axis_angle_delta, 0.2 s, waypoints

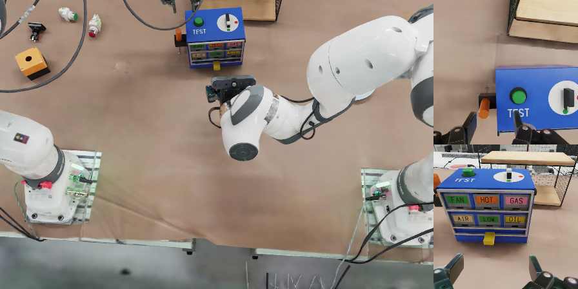R 305 14 107, 86 11 -51, 13 -99 1, 82. L 466 158 235, 1 -1 -100, 13 -99 1, 46. Camera -250 19 1061, 34 2 -94, 6 -100 0

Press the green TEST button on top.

right position: 0.0 0.0 0.0; rotation: -0.97 0.03 0.25 0.1; gripper: 8.3
left position: -3.8 4.5 3.6; rotation: 0.55 0.52 0.66 0.9; gripper: 8.3
